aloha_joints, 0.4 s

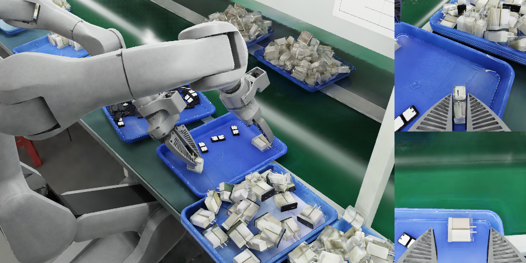R joints 17 -31 -129 -89 148 -10 -45, 668 -148 72, 49 -4 -87, -5 -100 2, 83. L joints 19 46 91 -117 -73 41 9, 463 -92 42, 27 -59 -76, -91 -42 0, 19. Camera -121 -813 910, 49 59 -64, 77 -64 -1
[0.334, 0.810, 1.585, -2.040, -1.280, 0.707, 0.159, 0.16, 0.305, -0.542, -2.258, -1.559, 2.578, -0.180, -0.779, 0.69]

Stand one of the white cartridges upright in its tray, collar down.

[0.334, 0.810, 1.585, -2.040, -1.278, 0.706, 0.159, 0.12, 0.309, -0.518, -2.292, -1.536, 2.605, -0.168, -0.751, 0.70]
